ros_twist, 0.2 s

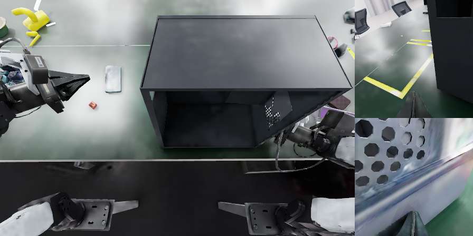R 303 -289 62, 62 73 -29, 76 -65 -5, 0. L 317 250 247, 59 -79 -16, -81 -56 -19, 0. Camera 54 6 554, 45 1 -89, 2 -100 0

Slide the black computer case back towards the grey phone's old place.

right_twist: {linear: {x: 0.001, y: 0.014, z: -0.003}, angular: {x: -0.01, y: 0.01, z: 0.05}}
right_gripper: {position: 0.000}
left_twist: {linear: {x: -0.091, y: -0.083, z: 0.065}, angular: {x: -0.11, y: -0.48, z: -0.34}}
left_gripper: {position: 0.000}
